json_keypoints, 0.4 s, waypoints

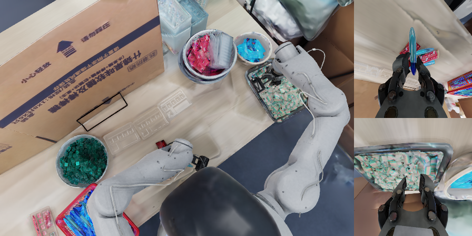R 332 -643 83, -1 0 -100, 98 -17 -1, 33. L 284 -68 70, 0 0 -100, -53 85 0, 14. Camera 191 10 1306, 20 -15 -97, -59 -80 0
{"right": {"points": [333.7, -642.7, 203.1, 306.3, -638.0, 83.4, 358.7, -647.2, 82.8]}, "left": {"points": [283.3, -68.0, 189.5, 274.4, -53.6, 69.5, 292.6, -82.7, 69.5]}}

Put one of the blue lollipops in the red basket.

{"right": {"points": [336.7, -642.7, 207.7, 310.4, -637.7, 87.7, 363.4, -647.1, 87.8]}, "left": {"points": [283.1, -66.5, 190.5, 278.1, -58.3, 70.4, 288.7, -75.2, 70.5]}}
